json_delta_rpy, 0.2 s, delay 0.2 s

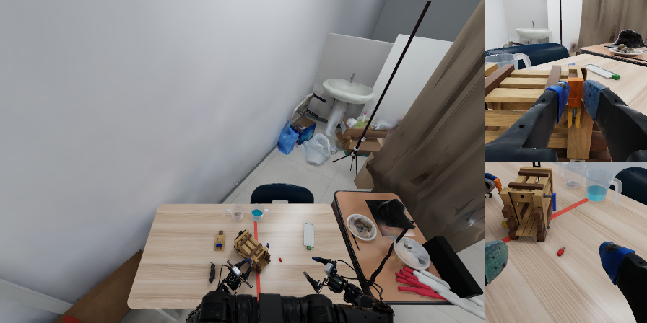R 234 -238 185, 62 75 -22, 77 -63 0, 79. L 264 38 135, 71 -68 18, -69 -73 0, 13. Camera -109 75 1221, 70 2 -71, 3 -100 1

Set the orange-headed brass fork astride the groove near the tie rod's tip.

{"right": {"grip": 0.86}, "left": {"position": {"x": 0.0, "y": 0.4, "z": -0.9}, "rotation": {"roll": 0.1, "pitch": 0.2, "yaw": 0.1}, "grip": 0.29}}
